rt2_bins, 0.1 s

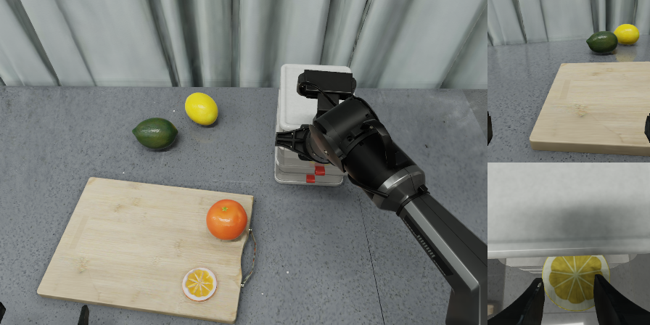R 444 -108 142, 57 -4 -82, -6 -100 1, 31. L 181 289 77, 99 5 -13, 4 -100 -8, 106. Camera 2 4 653, 62 2 -78, 3 -100 0

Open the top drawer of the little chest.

0 124 128 127 128 128 128 177 128 128 128 128 128 128 0
